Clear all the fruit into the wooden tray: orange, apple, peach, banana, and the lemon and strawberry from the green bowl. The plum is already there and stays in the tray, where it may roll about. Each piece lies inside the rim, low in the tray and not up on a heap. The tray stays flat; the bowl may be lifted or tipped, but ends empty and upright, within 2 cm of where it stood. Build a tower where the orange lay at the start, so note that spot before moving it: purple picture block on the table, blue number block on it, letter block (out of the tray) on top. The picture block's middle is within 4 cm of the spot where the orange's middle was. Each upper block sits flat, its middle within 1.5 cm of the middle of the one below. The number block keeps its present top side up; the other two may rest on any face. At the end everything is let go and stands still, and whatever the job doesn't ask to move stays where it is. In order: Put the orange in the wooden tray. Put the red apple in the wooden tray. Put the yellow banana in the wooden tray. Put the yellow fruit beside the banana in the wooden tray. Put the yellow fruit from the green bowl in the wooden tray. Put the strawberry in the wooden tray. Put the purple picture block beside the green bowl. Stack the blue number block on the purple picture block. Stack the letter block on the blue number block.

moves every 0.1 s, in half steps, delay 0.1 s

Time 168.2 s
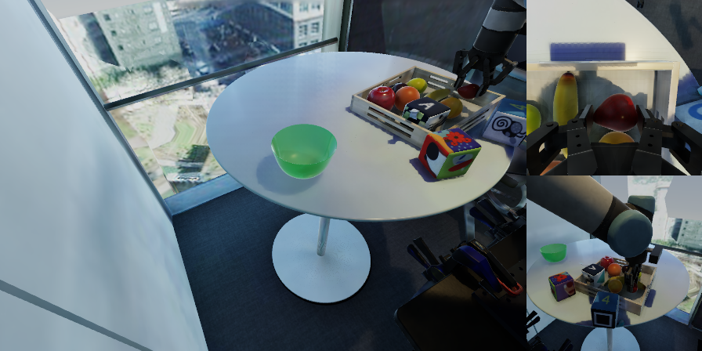C545 R637602420500600500554500416048

R499528498
R499526498
R499522498
R500516500
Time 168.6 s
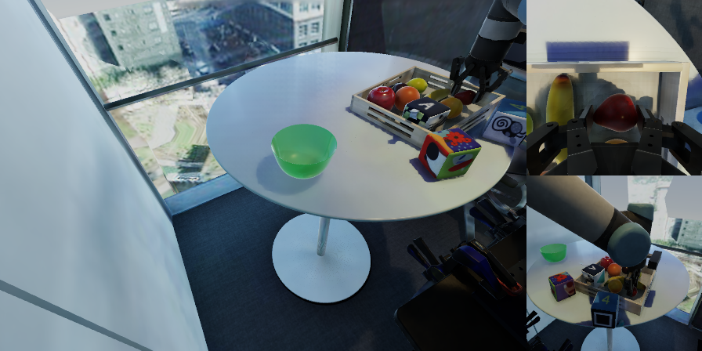C545 R637607420500600500554500416048

R500512500
R499506498500498500514
R499504498500498500513
R499500498500500500513
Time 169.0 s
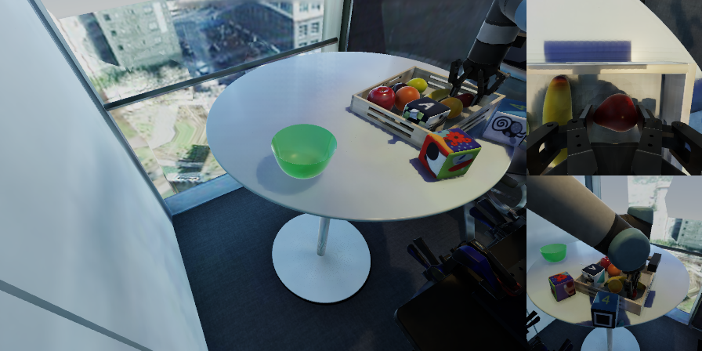C545 R637609420500600499555500416054

R500498500500500500507
R500492500
R500484500
R500460500
